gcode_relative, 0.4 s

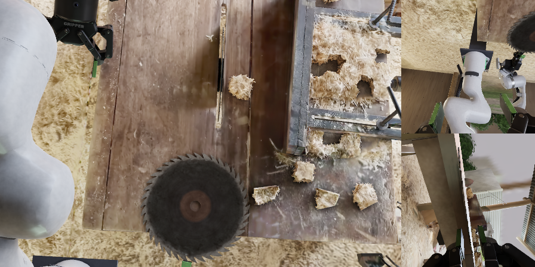R 72 27 5, 100 -10 0, 0 0 100, 27. L 418 267 362, -68 19 -71, 1 -96 -27, 87. Camera 66 -9 1215, 28 2 -96, 6 -100 0

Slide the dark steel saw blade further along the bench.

T1 G91 G1 X-10.8 Y2.1 Z-0.3 A0.0 B0.1 C0.0 S26.1
T2 G91 G1 X0.0 Y0.0 Z0.0 A0.0 B0.0 C0.0 S87.4
